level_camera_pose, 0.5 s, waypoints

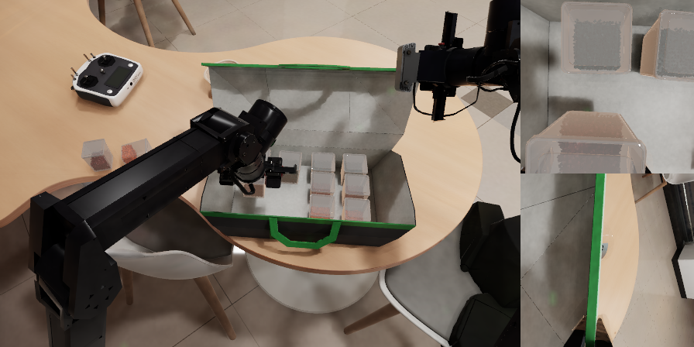R 261 433 529, -43 59 69, 6 -74 67, 5. L -38 601 407, 4 93 36, 99 -1 -10, 47. Camera 704, -3 82 57, 100 4 0
R565608382457559569506426567005 L490650352504593536599499490047

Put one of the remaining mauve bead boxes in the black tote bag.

R565608382457559569506426567000 L491651351504594533599499490035
